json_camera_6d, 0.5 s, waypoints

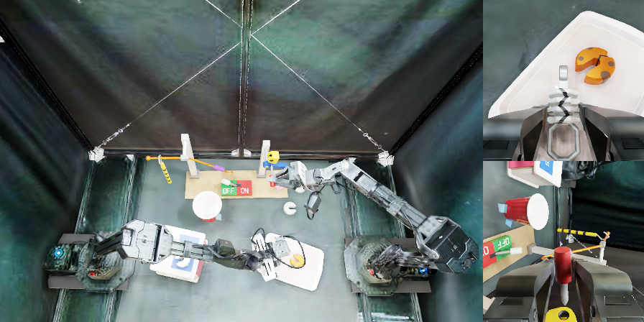R 95 61 1038, -91 19 36, -41 -41 -82, 15. L 127 333 1196, 61 15 78, 30 87 -40, 29. Camera 1242, 2 -45 -89
{"right": {"position": [0.095, 0.061, 1.038], "rotation": [0.011, 0.893, -0.451, -0.410, -0.407, -0.816], "gripper": 0.015}, "left": {"position": [0.127, 0.333, 1.196], "rotation": [0.730, -0.479, -0.487, 0.301, 0.865, -0.401], "gripper": 0.029}}

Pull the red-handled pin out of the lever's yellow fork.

{"right": {"position": [0.095, 0.061, 1.038], "rotation": [0.011, 0.893, -0.451, -0.410, -0.407, -0.816], "gripper": 0.000}, "left": {"position": [0.130, 0.345, 1.202], "rotation": [0.729, -0.463, -0.504, 0.267, 0.870, -0.413], "gripper": 0.016}}
